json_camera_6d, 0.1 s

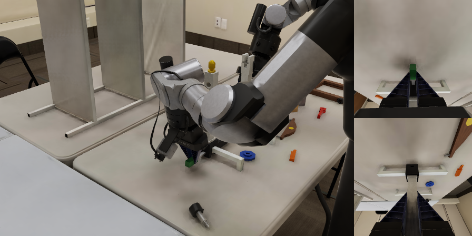R 219 -50 1270, -30 95 10, 76 30 -58, 24. L 45 120 1127, 13 80 59, -76 -30 57, 16. Camera 640, 0 -89 -45
{"right": {"position": [0.219, -0.050, 1.270], "rotation": [0.580, 0.098, 0.809, 0.758, 0.301, -0.579], "gripper": 0.024}, "left": {"position": [0.045, 0.120, 1.127], "rotation": [-0.633, 0.527, -0.568, -0.763, -0.296, 0.575], "gripper": 0.016}}

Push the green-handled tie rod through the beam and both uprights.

{"right": {"position": [0.219, -0.050, 1.270], "rotation": [0.580, 0.097, 0.809, 0.758, 0.300, -0.580], "gripper": 0.000}, "left": {"position": [0.049, 0.118, 1.131], "rotation": [-0.635, 0.526, -0.566, -0.761, -0.298, 0.577], "gripper": 0.000}}
